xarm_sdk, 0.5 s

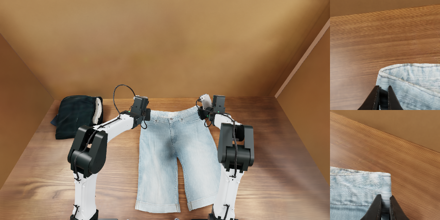R 579 -255 99, 75 31 -58, 42 -90 7, 9. L 550 85 107, 73 2 -68, -5 -100 -8, 9. Camera -41 -67 838, 64 2 -77, 1 -100 -3
right.set_servo_cartesian([578.7, -255.1, 99.3, 173.6, -54.0, 30.1])
right.set_gripper_position(80)
left.set_servo_cartesian([550.2, 84.5, 106.8, -173.6, -46.6, -7.6])
left.set_gripper_position(81)

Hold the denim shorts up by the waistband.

right.set_servo_cartesian([547.1, -247.8, 241.0, 147.7, -72.1, 50.7])
right.set_gripper_position(0)
left.set_servo_cartesian([531.5, 97.4, 242.1, -164.5, -66.8, -16.4])
left.set_gripper_position(0)
